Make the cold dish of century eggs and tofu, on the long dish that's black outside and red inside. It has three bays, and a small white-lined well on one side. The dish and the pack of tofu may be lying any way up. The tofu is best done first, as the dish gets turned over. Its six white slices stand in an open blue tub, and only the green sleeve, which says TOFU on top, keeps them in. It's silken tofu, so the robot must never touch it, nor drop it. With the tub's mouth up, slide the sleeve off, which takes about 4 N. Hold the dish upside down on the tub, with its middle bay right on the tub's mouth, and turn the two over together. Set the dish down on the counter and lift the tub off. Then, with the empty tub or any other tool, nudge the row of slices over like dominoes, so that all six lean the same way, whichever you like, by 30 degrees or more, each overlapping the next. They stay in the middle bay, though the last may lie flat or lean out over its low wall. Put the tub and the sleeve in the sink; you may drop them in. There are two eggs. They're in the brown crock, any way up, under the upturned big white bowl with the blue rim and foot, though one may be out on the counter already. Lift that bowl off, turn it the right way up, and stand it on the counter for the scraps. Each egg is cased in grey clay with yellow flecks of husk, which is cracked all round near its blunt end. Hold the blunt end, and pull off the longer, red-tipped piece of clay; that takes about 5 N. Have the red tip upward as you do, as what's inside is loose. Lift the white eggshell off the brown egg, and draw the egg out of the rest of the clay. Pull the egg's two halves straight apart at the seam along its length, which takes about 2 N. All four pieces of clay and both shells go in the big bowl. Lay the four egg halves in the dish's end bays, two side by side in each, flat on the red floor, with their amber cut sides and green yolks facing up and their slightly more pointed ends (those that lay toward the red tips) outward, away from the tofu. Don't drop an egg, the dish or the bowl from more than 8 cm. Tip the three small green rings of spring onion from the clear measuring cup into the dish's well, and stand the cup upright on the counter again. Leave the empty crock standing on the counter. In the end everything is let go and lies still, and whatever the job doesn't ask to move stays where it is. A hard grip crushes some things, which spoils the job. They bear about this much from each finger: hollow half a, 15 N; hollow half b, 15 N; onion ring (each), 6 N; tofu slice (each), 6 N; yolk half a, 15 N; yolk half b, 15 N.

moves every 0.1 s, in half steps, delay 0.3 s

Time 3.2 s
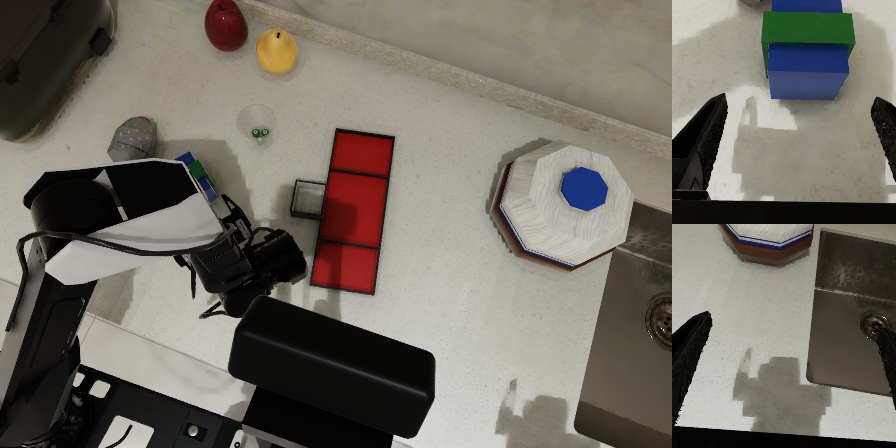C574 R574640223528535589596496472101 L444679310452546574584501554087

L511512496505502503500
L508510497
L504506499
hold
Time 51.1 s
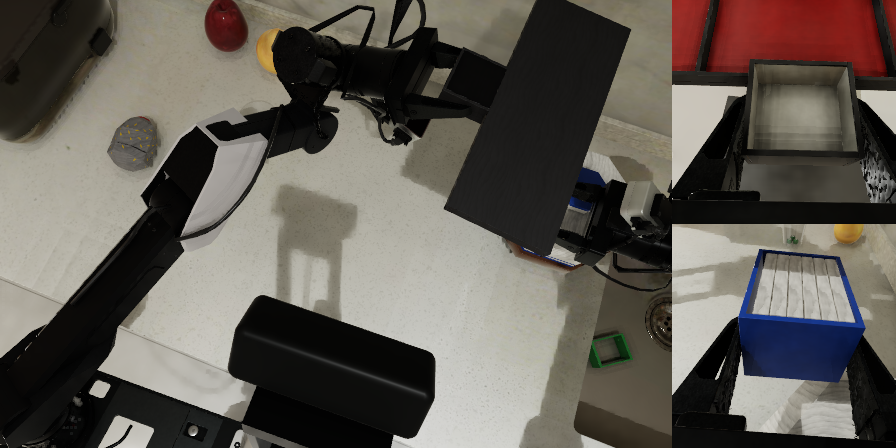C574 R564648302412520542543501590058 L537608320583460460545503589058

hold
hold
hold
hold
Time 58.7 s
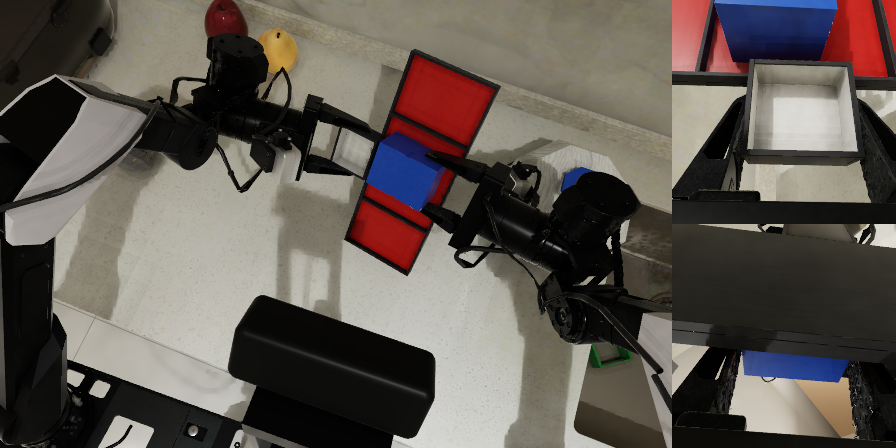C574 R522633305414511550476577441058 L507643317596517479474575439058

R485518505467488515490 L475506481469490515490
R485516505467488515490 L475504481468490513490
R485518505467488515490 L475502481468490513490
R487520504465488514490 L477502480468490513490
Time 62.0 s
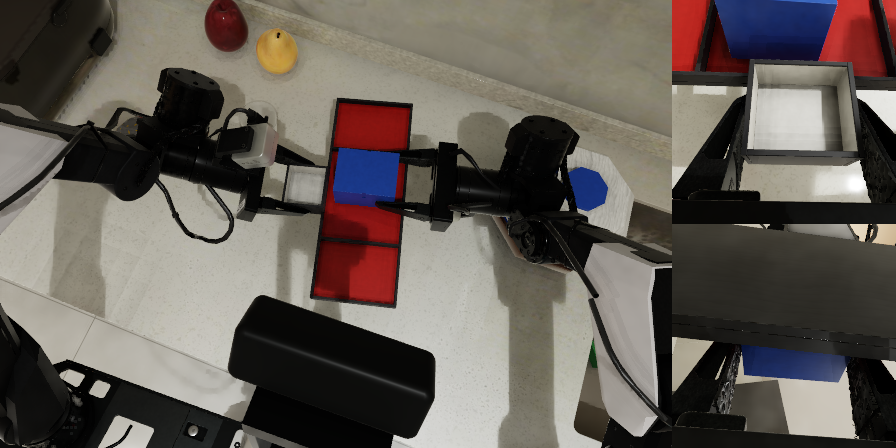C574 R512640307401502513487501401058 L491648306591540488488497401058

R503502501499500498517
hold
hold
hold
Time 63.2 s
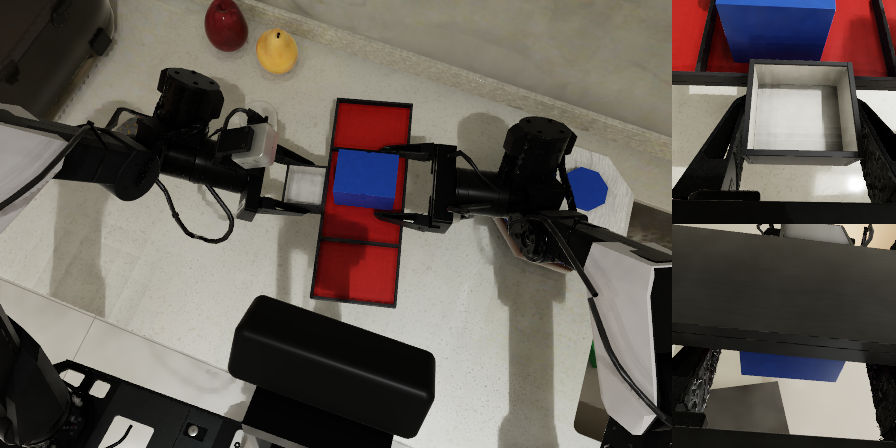C574 R512641306401502512488500401080 L491648306591540488488497401058

R555498501505504496500 L501556516
R533510504509506489500 L501570521497502505490
R515524506515506482500 L501572523497504505490
R496532508520506477500 L501572523
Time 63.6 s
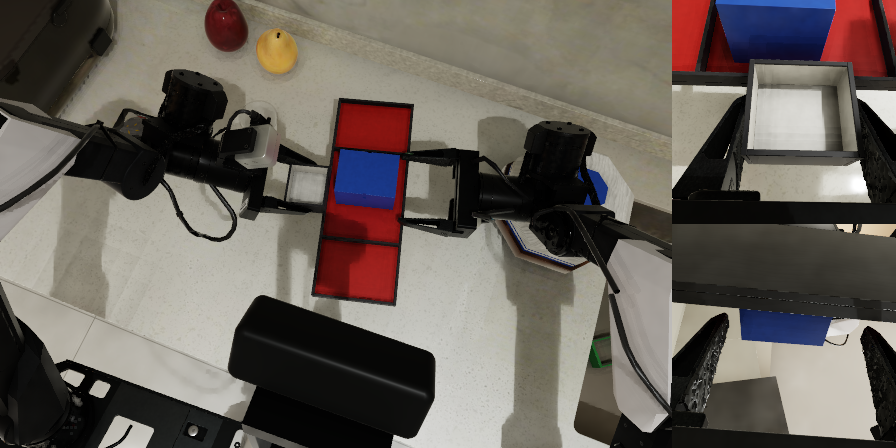C574 R520642305401503512488501401080 L492652307591540488487498401058

R486538509523506473500 L501572523499502504490
R478538505525504473500 L501574521499502504490
R475538502525502473500 L501572521499502504490
R477536501525502473517 L501572521499504504490
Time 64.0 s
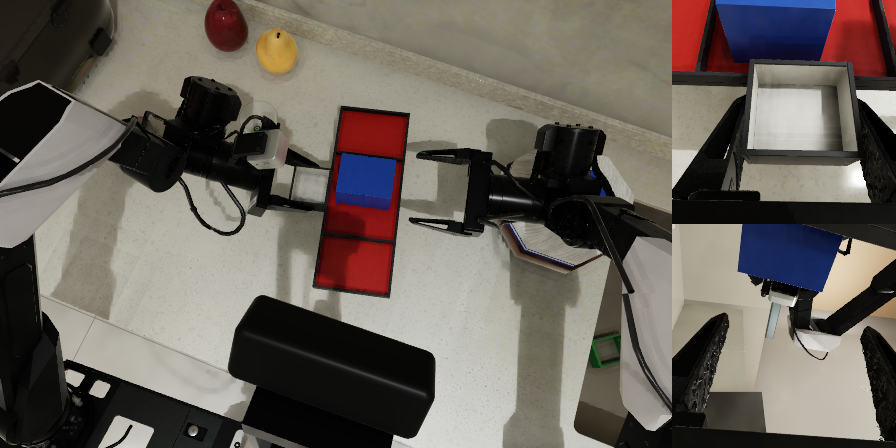C574 R523647307403515518484516403080 L492664312590542486486497401058

R479536501525500473517 L501572521
R479534501525500473509 L500568519497502505490
R480532503525500473500 L501564515497502505490
R481530500524498471500 L499550509
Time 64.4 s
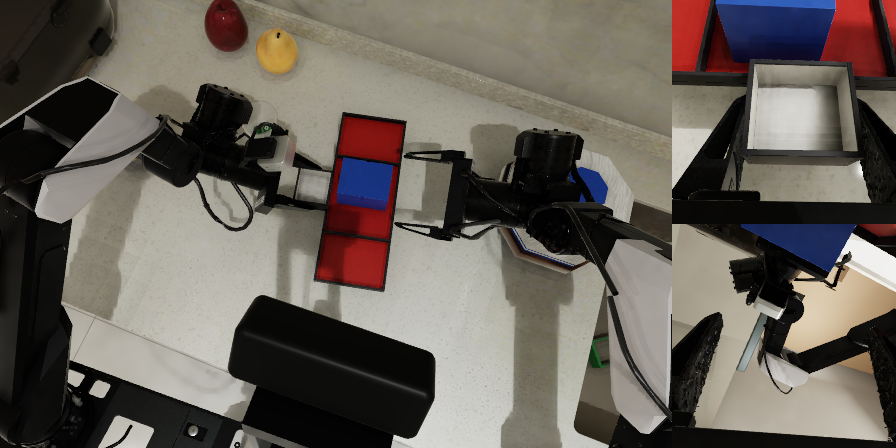C574 R520655309408531525487537408092 L492677316588544485484498401058

R483528499522496472500 L499540503
R483524499522496472500 L497530499
R483524499524496471500 L499524498
R482524497522496472500 L499518498
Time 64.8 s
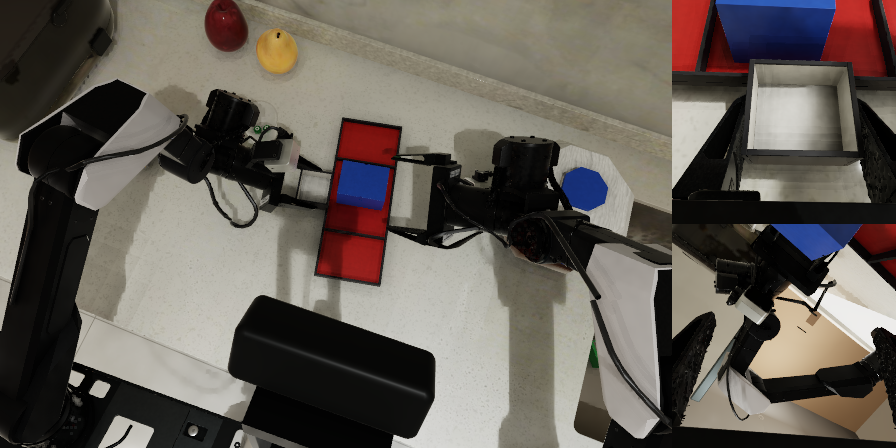C574 R518663310416545532497555416097 L492688320587546485484497401058

R482524497521494470500 L499514496
R484522497521494470500 L498512494496502501521
R485518499520494470500 L498512494496502501521
R486518496519492468500 L496514495497500505514
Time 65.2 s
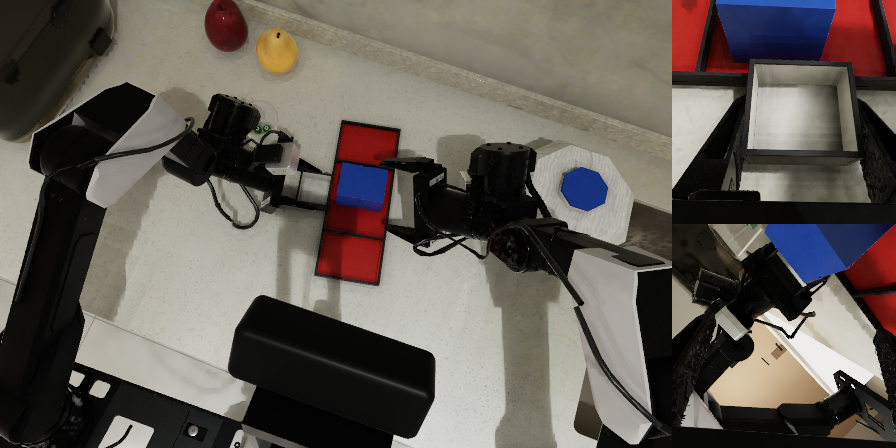C574 R516669311427556539513567427097 L492691321588546485484498401058

R484516497519492468500 L492518490496498506500
R484516495519492468500 L492506490496498506500
R485516494519492468500 L492496490496500506500
R485516494517492469500 L494468496495500504500
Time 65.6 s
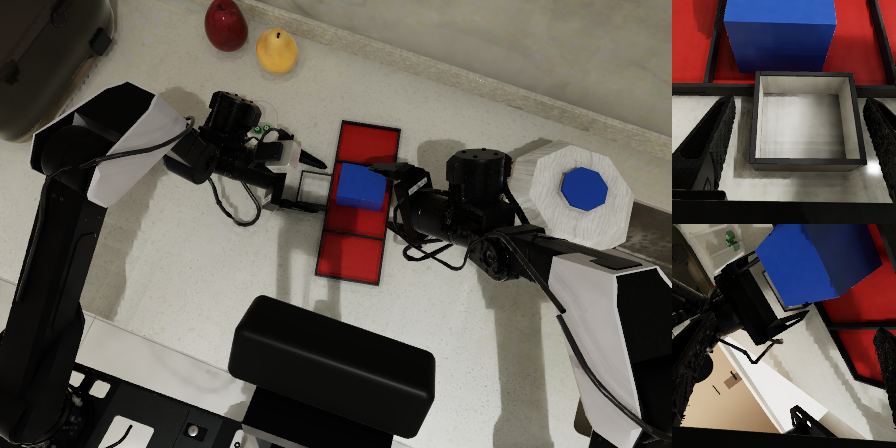C574 R515673312440566546532572439097 L493690321589544485483500401077

R485514494517490469500 L492448496
R485510494513490470500 L483438506
R487512492512492473500 L475436513498498501500
R489508491508494480500 L475454513
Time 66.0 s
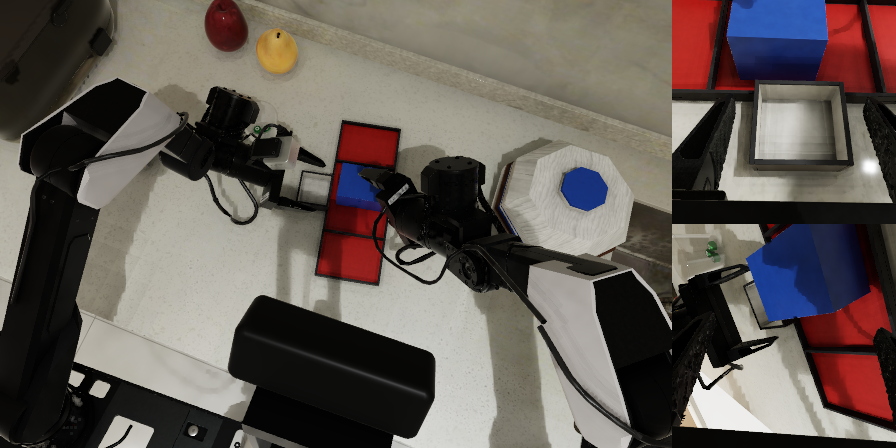C574 R513675313454571553552570451097 L492685321588545484483499401077

R489508491506494481500 L463464523498498501500
R491508492508494478500 L454466528497498499500
R489508493509494478500 L446466535
R491506492504496486500 L463480523498496501500
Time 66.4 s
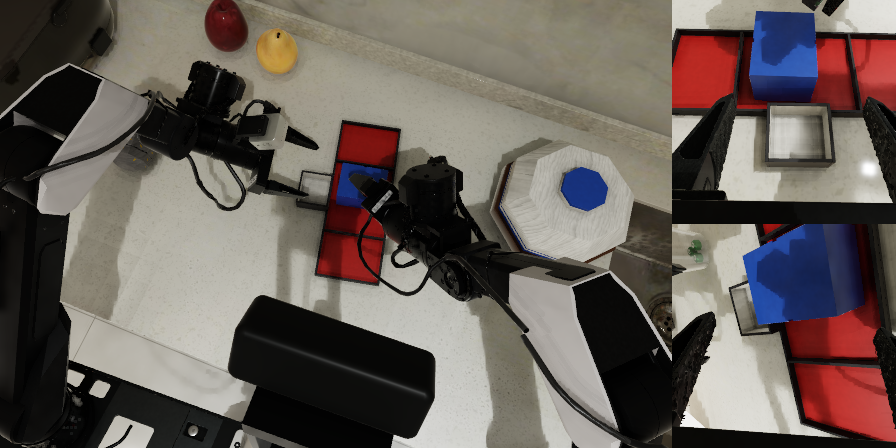C574 R512676313465573558566563460097 L489672323589543484482499402077

R491506491504496486500 L460490526497496499500
R494504494506494479500 L445496531495498497500
R489504493507492477500 L434498543493496498500
R489504493504496486500 L457506529494494502500
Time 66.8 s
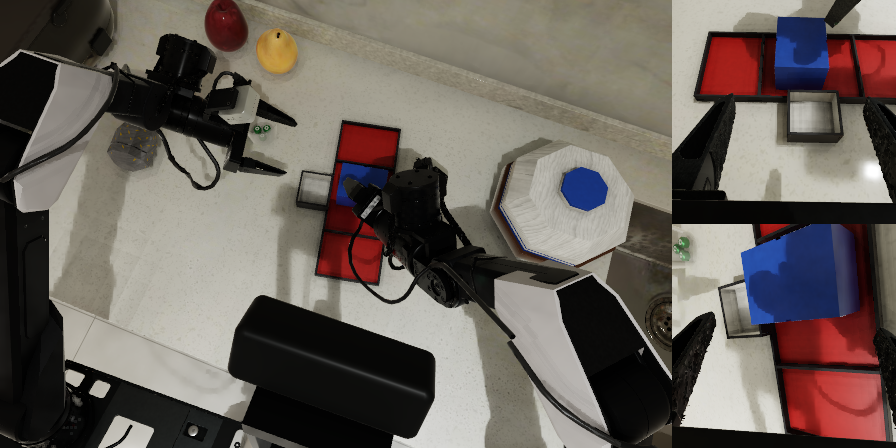C574 R512677313473574561575556465097 L482664329590540485483501401077

R491504492504496486500 L460522526494496502511
R494500494506494481500 L451532529495498497511
R489500493508494478500 L437540540491496499506
R489502493504496486500 L454536526492496501500
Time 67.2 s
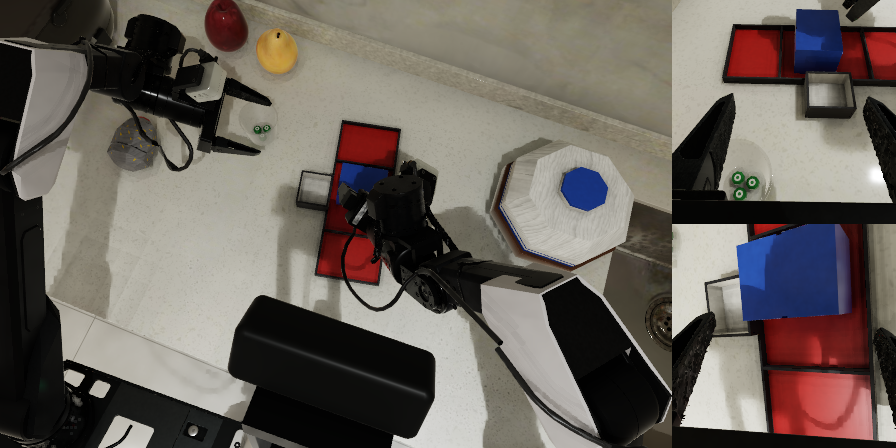C574 R511677312481575564583547469097 L472662336592537486484502401079

R489504491502496487500 L463542523492496501500
R493500492504496480500 L458550525494498500500
R491498491505494477500 L451564529493498498500
R487498494504494486500 L462554519492496501500
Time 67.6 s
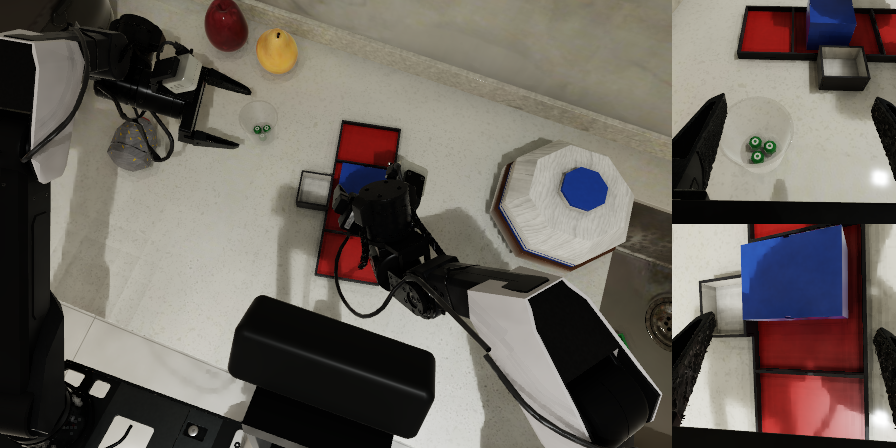C574 R511676312489574567589537473097 L464666342593535487485502401087

R489498493505496484500 L471550514492496501500
R492496494505496477500 L475540513494498500500
R487496492504494480500 L474546511494498500500
R487498494502496487500 L478544505492498501500
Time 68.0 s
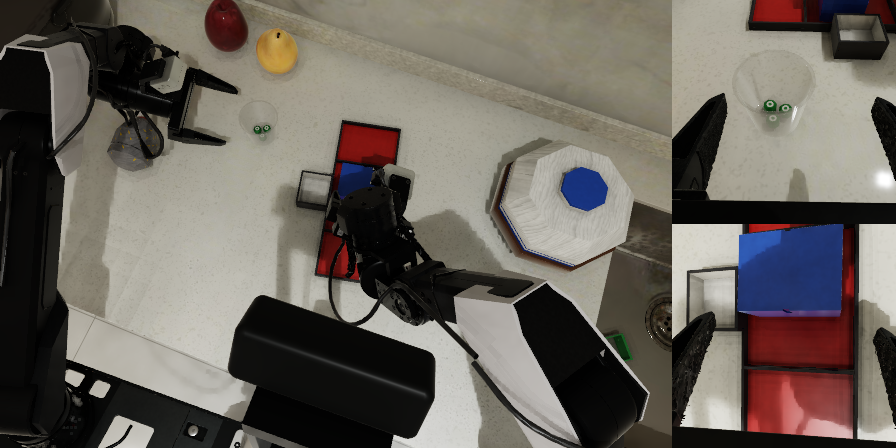C574 R510676310498573569594525477097 L457673347594532487486502401087

R488498496504496482500 L485530501492500503500
R489498497506494473500 L491522499
R488506502504496480500 L495518497
R490514508501498491500 L494516496
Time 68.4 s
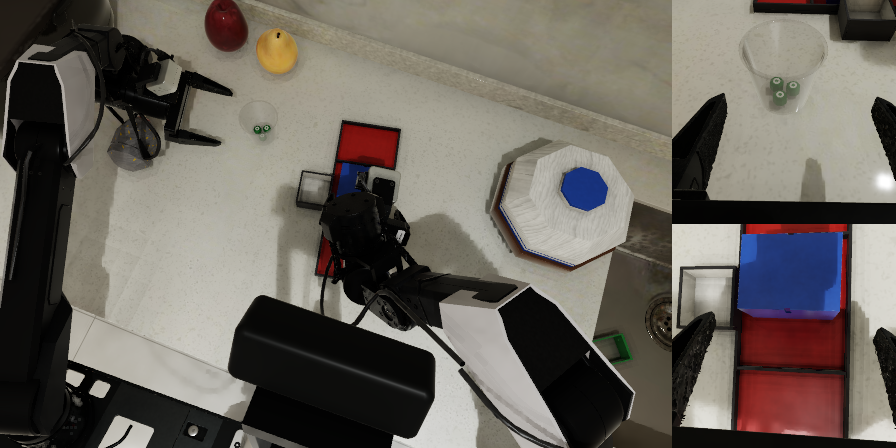C574 R509675310506570571597513479097 L454679349594531487486501401087

R495516510501498496500 L496514493
R499514511501498496500 L496514493
R501514510 L496512495
R504514511 L496512495
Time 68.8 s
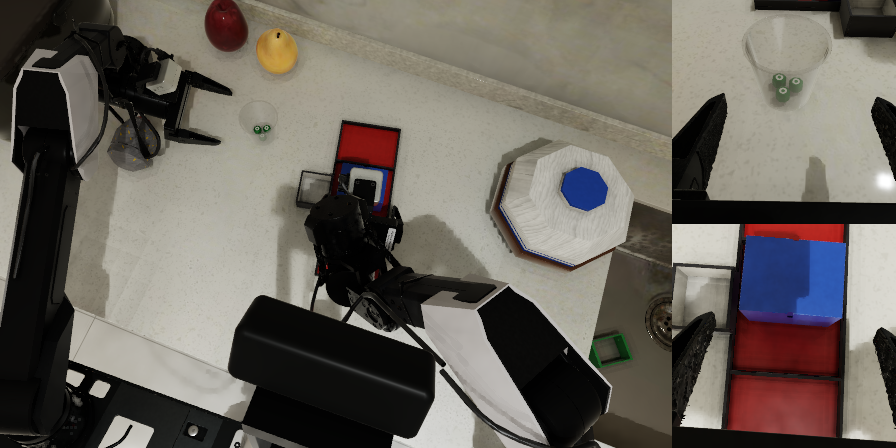C574 R508676311512567573598502482097 L453679350594531487486501401087

R506514511 L496510495
R504510507 L499506496
R503506503
hold
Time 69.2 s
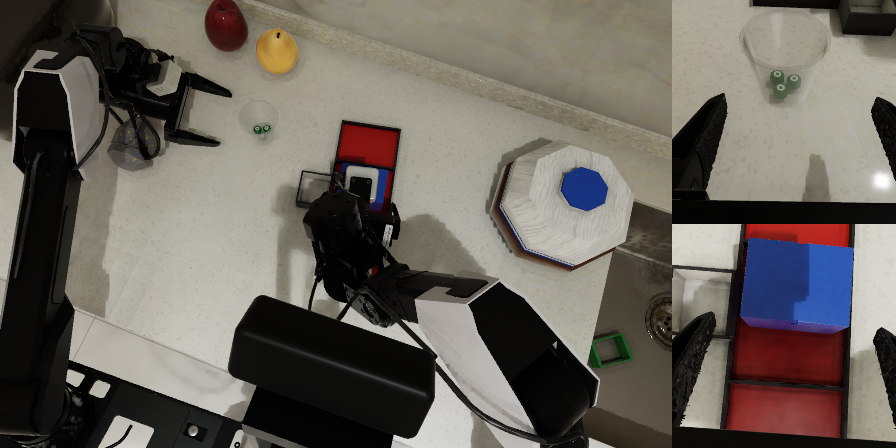C574 R508677313513567573598500483097 L453680349594531486486500401087

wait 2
R502504506
R501506510
R504512520
R504518526501500497500
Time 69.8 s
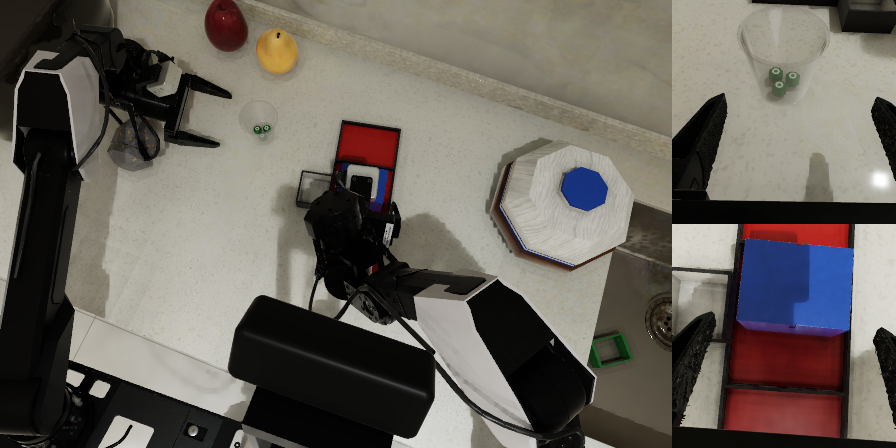C574 R508678313513567573598500482097 L453681349594532486486499401087

R508524529
R505528528
R504522520
R504516513
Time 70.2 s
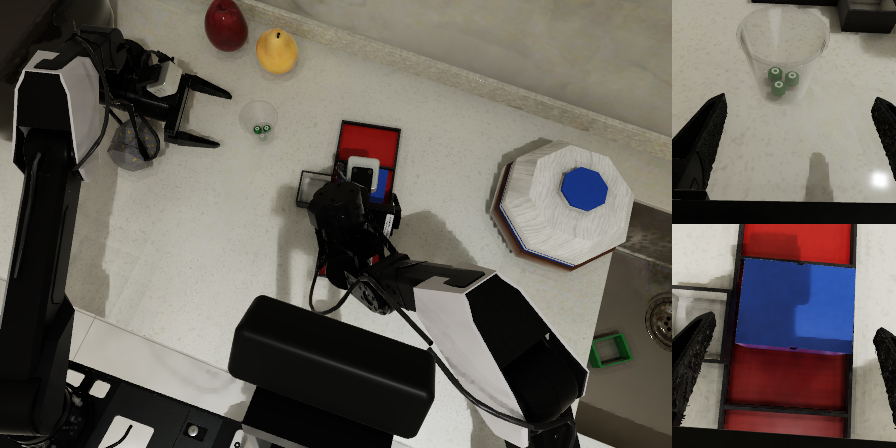C574 R508679318513566574598500483097 L453681349594532486486499401087

R502510506499500498465
R501506502499502498465
R499504498499500498478
R499502498500500500487
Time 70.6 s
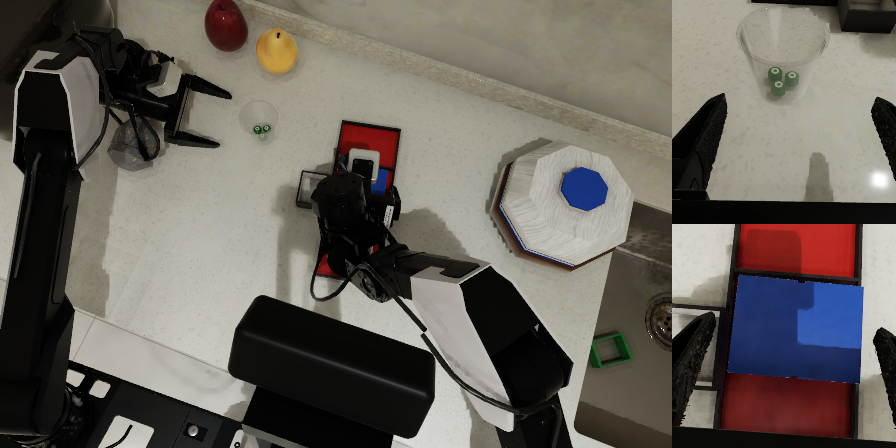C574 R509682322513566574598500482090 L453681349594532486486499401087

R499502498500500500487
R499500498500500500487
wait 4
R499496498
R500492500
R500486500
R500480500
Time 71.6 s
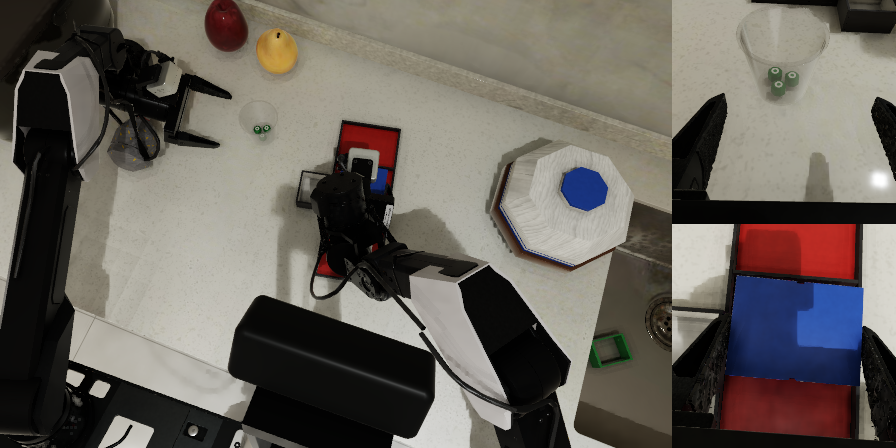C574 R509683322514565574598499482076 L453681349594532486486499401087

R500474500
R498468501
R497460503
R497456505
R496452506
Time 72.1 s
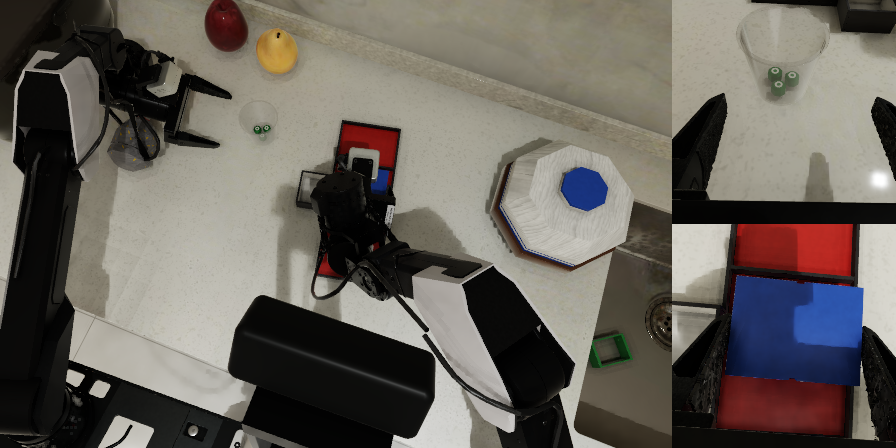C574 R510682321514567573598498483076 L453681349594532486486499401087

R497452505
R496454506
R497456505
R497462505
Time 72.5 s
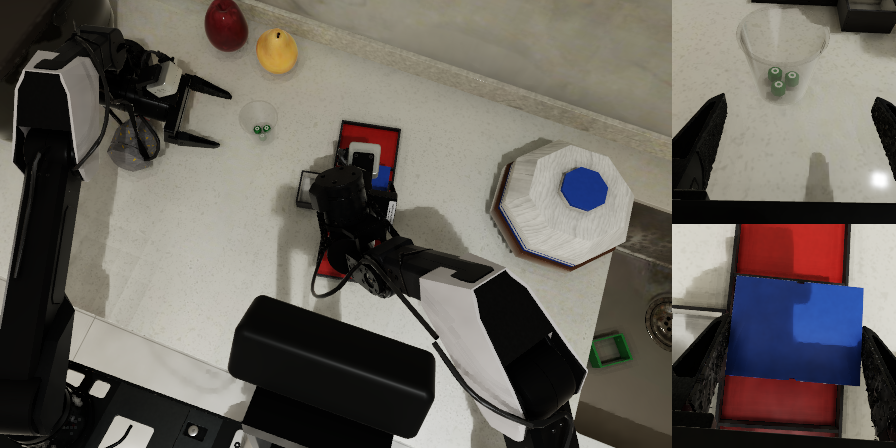C574 R510677321514567573598497483076 L453681349594532486486499401087

R497468505
R497478505
R497484503
R497488503
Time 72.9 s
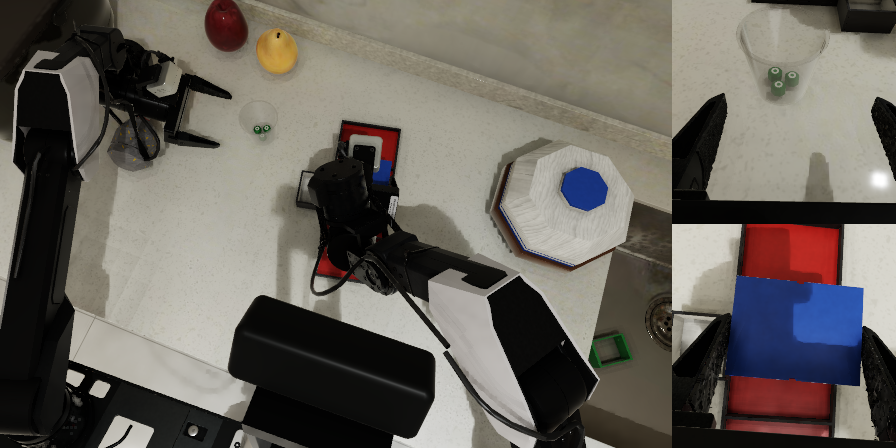C574 R510672321514567573599498483076 L453681349594532486486499401087

R497488503
R497488503
R497488503
R499490503
R501494502
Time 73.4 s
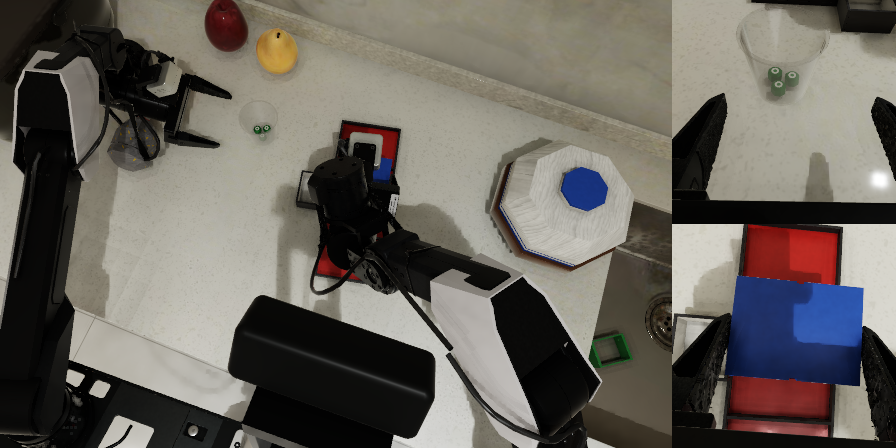C574 R509671321514566573598498483076 L453681349594532486486499401087

hold
hold
hold
R502500512
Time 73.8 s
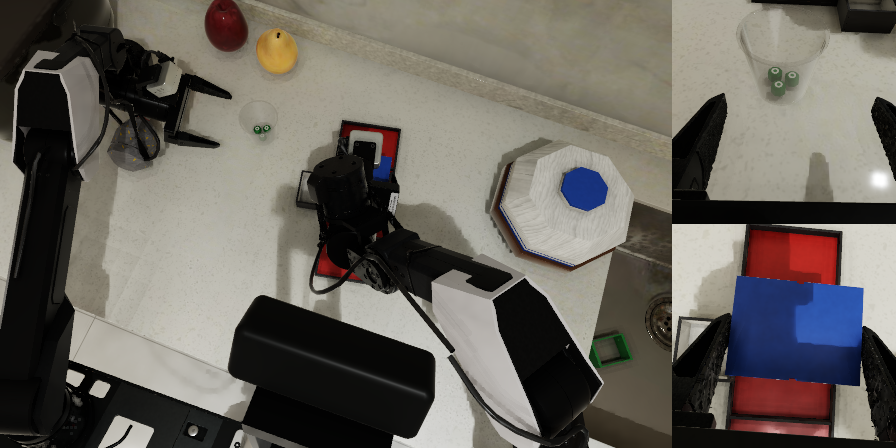C574 R509670321514566574598498483076 L453681349594532486486499401087

R504500524
R508502542
R514508554
R516516556
R515524552
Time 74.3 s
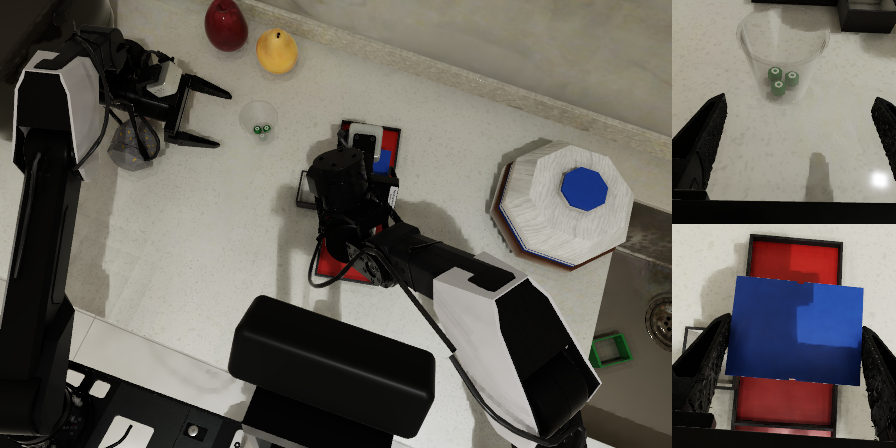C574 R509667324513565575598500482076 L453681349594532486486499401087

R511538532
R507552515
R504552499
R502544493
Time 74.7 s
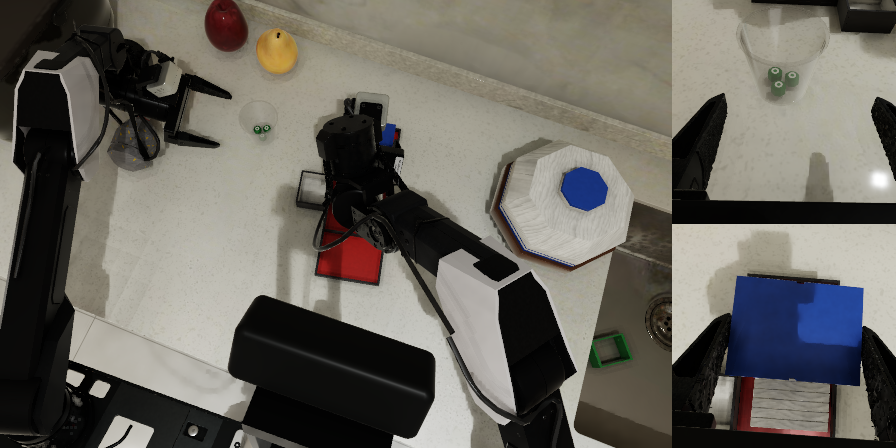C574 R511667335514564575598500482076 L453681349594532486486499401087

R502530487
R501516485
R501508483
R501500483
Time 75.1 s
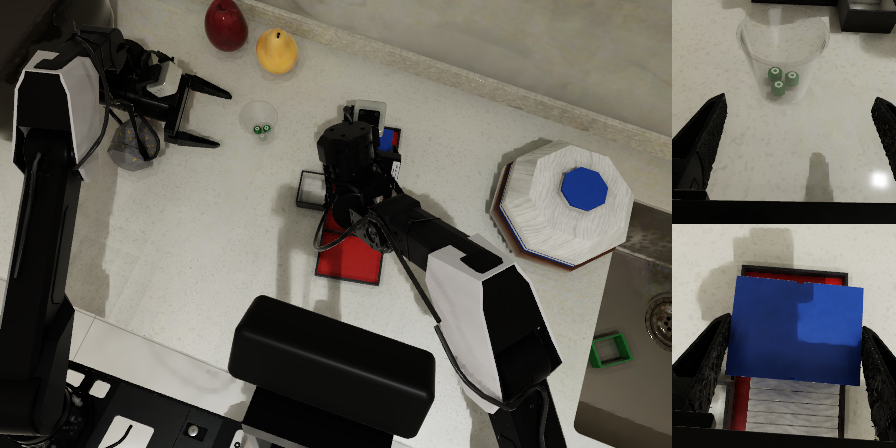C574 R511674335514565574598500482076 L453681349594532486486499401087

R496498482
R496498482
R497492491
R499486496
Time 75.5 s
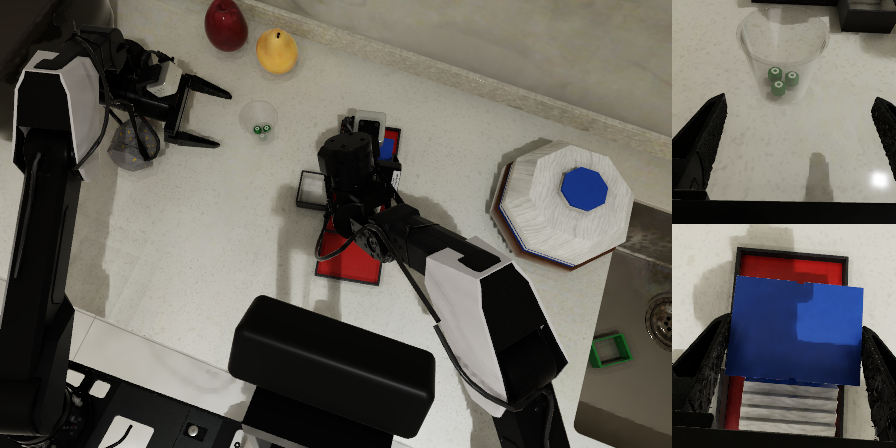C574 R511676332514566574598499482076 L453681349594532486486499401087

R501468504
R501450510
R501446515
R501452515
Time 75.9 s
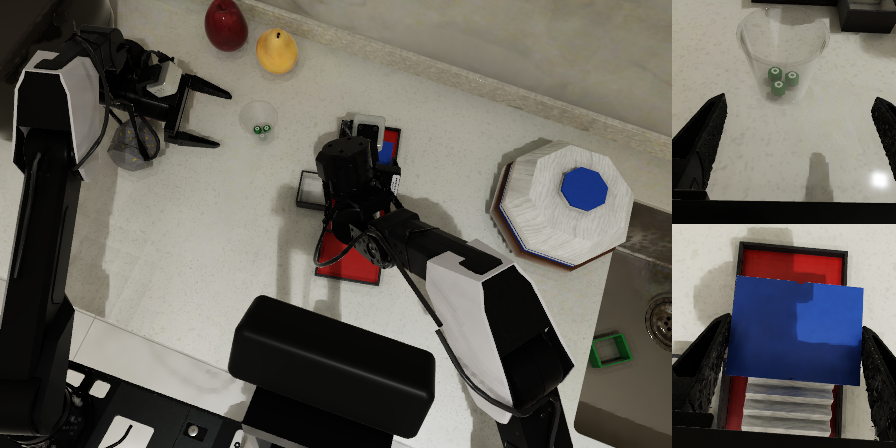C574 R511675330514566573598498483076 L453681349594532486486499401087

R500476506
R501494502
hold
hold
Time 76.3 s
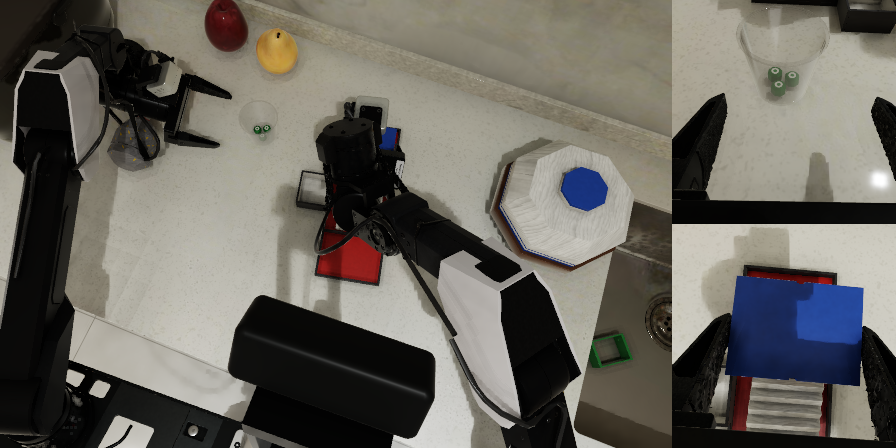C574 R511666332514566574598499482076 L453681349594532486486499401087

R508498485 L506502500
R516496472 L513504500
R529488454500502500490 L521506499
R540478444 L529506499
R542472444503504501490 L532506496
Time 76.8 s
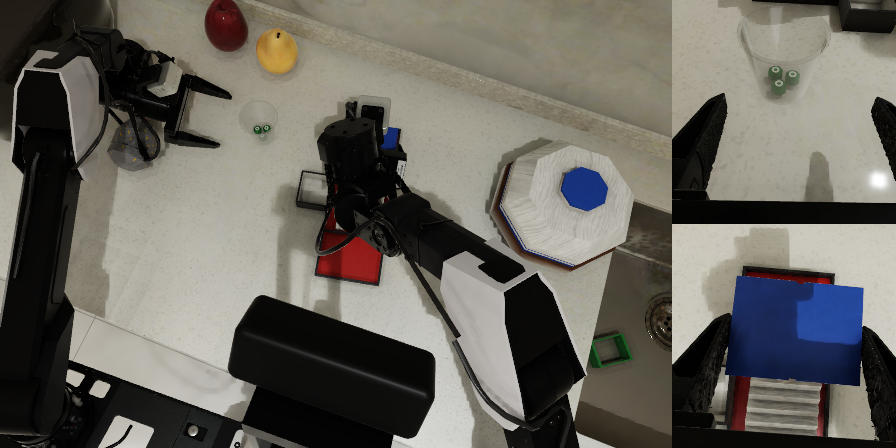C574 R512666331514566574598499483076 L453681349594532487486498401087

R547470444504504501490 L530506496
R549474446504504501490 L531508498
R554480440 L533508497
R538484462 L522506497
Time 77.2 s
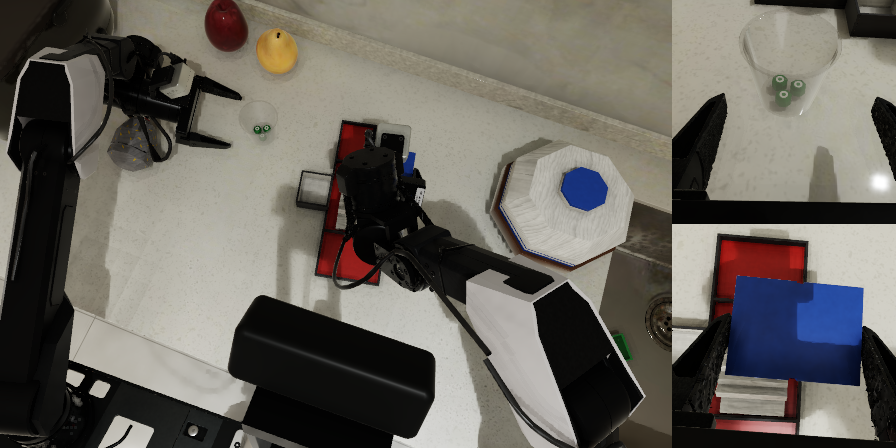C574 R518665320515566574598498481076 L458683349594532487487498401087

R543484465504504501490 L522506497
R551488458504504501490 L525508500
R561494444 L529508499501502497500
R545490464502504499490 L522504497
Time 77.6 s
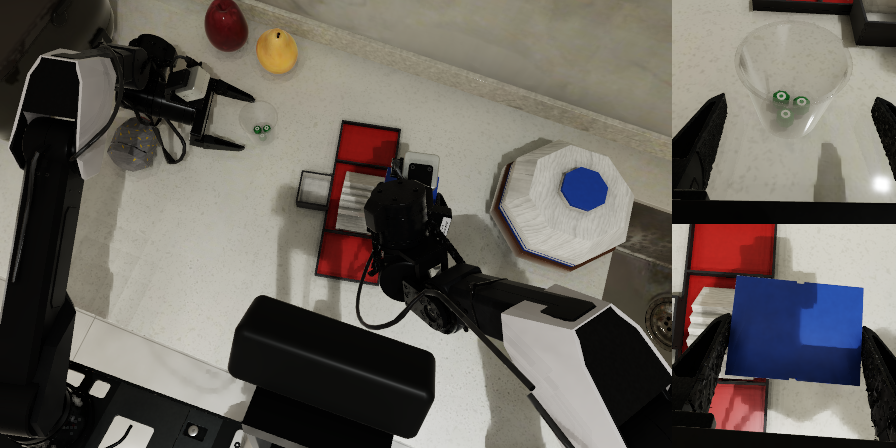C574 R526662311516565574598499479076 L463684349594532487486499401087

R546488468 L514504497
R552494460503504501490 L512504498
R567498448 L515504499
R547496465 L512502498
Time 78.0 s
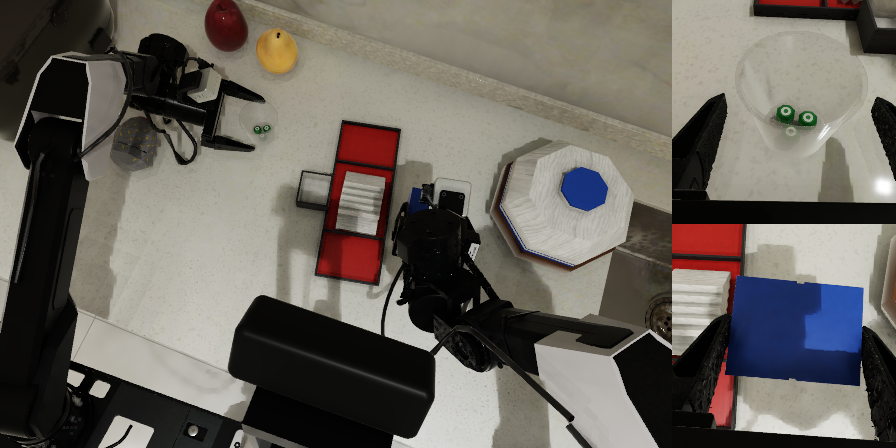C574 R534661302518564575597499478076 L467685349594531486486499401087

R551494468504504499490 L506502500502500499461
R558498464 L504500499500500500461
R570504451499506498490 L502500499500500500474
R551500468501506497490 L502500499500500500492
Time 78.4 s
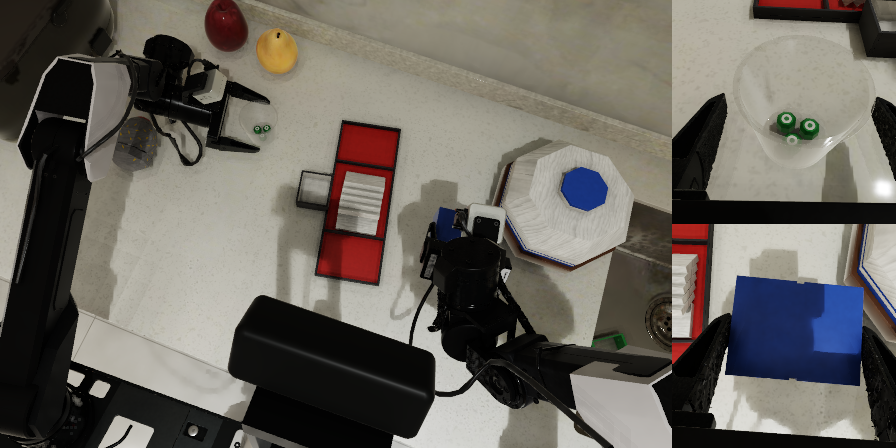C574 R543661295519564575597500476076 L469686349594531486486499401081

R549498471 L502500499500500500492
R558504466502502499490 L502500499500500500492
R574510456500506500490
R556504471500506500490
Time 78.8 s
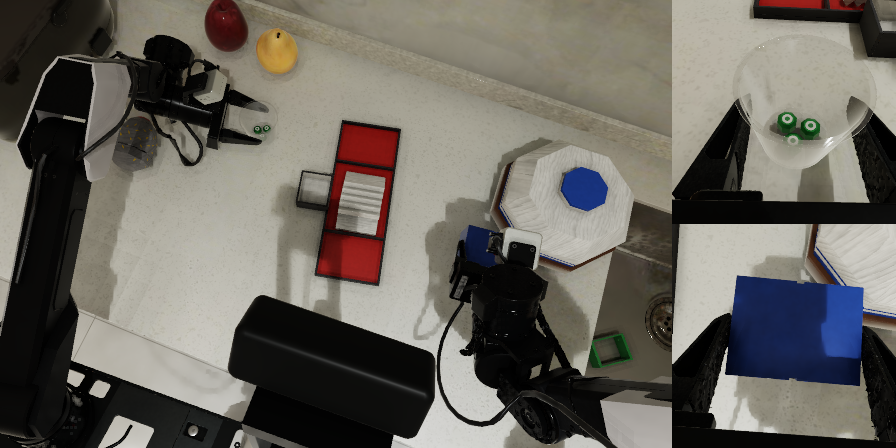C574 R552661288521563575597499474076 L469686349594531487486499401057

R555506475501506497490
R563508473
R576516462499506498490
R558512472499508498490
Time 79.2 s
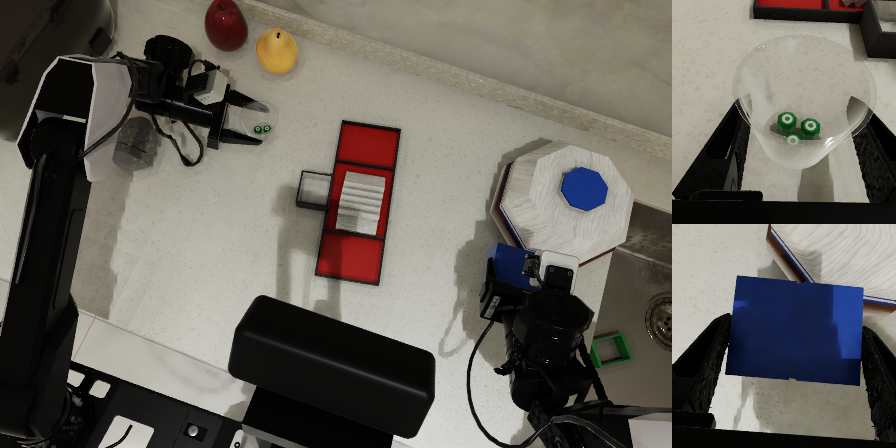C574 R562662282521563575596500473076 L469686349594531487486499401057

R558512477499506498490 L500496500
R564516477499504498490 L500494500
R580522469499508498490 L500492500
R558520477497506499490 L500494500
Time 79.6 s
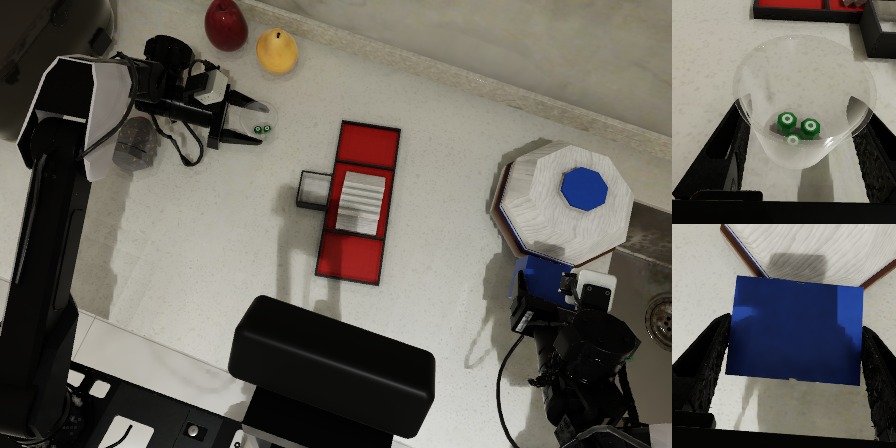C574 R573664278522561576596501471076 L469686349594531487486499401057

R559526476497506497490 L501490497501502502490
R566526478 L503484497503502503490
R582534473496508499490 L504480499505504503490
R560530478494510500490 L504482499505502503490
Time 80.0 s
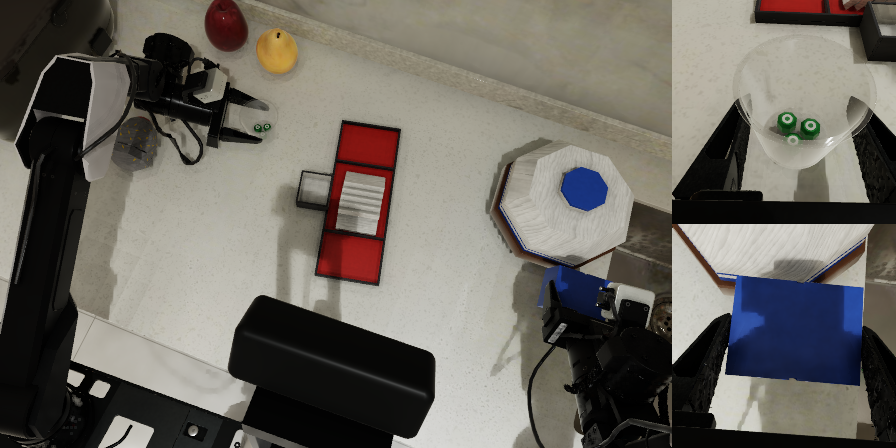C574 R584665274524559577595501470076 L469685349594531487486499401057

R559528480496508499490 L505490496508504506490
R565528485 L510490492513506508490
R582534481497508499490 L511490490514508510490
R560528484497508499490 L508488493511506507490
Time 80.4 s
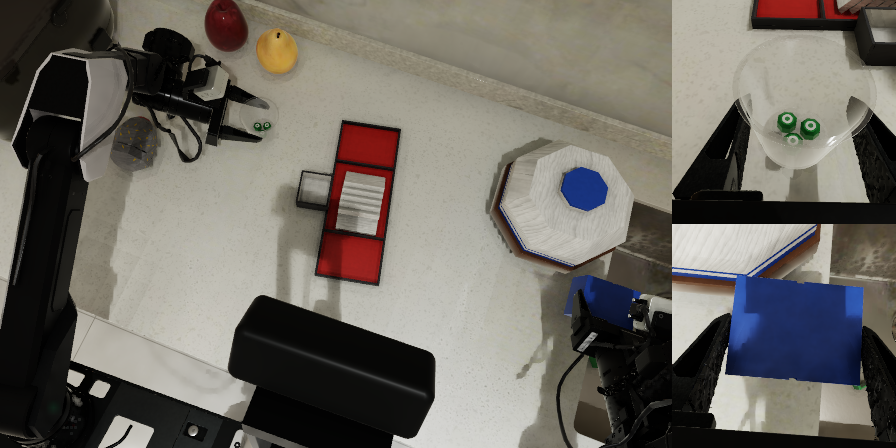C574 R595669271525559577595501468076 L469682349593534486484502401057

R557530487497506499490 L509494491511506507490
R565532491 L511498490516508511490
R582534492499506498490 L515498487517510513490
R558530489500506500490 L511494490511508507490
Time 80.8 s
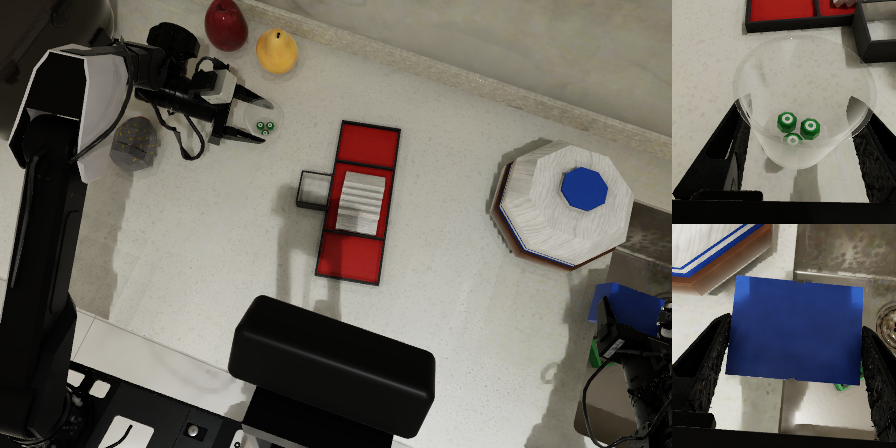C574 R605673269527559576594501466076 L471681347590541485480510403057

R554532490 L511494490513508508490
R562536496498504501490 L512500485518510515490
R566534497497506499490 L514496485519512513490
R549530496 L518492484522512514490
